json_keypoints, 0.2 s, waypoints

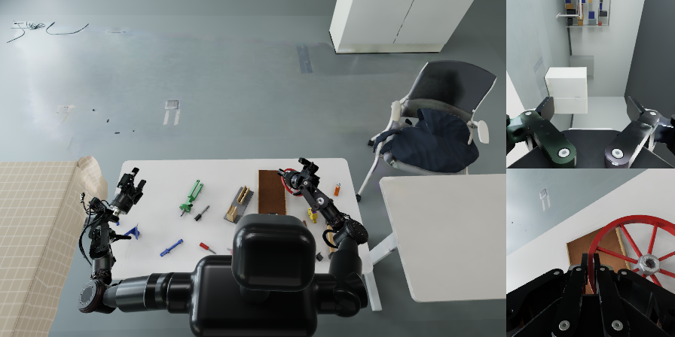R 568 -141 131, 63 26 -73, -21 -85 -49, 9. L 465 455 281, 95 -31 0, 0 0 100, 88. Camera -134 13 1267, 54 -1 -84, 1 -100 2
{"right": {"points": [492.0, -172.6, 219.2, 570.6, -129.0, 138.4, 564.4, -153.7, 124.3]}, "left": {"points": [350.3, 491.2, 280.8, 464.5, 454.5, 335.1, 464.7, 454.6, 226.9]}}

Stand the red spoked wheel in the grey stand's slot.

{"right": {"points": [491.8, -144.6, 244.7, 570.2, -99.2, 165.4, 562.5, -112.5, 152.7]}, "left": {"points": [350.3, 491.5, 280.9, 464.5, 454.8, 335.2, 464.6, 454.9, 227.0]}}
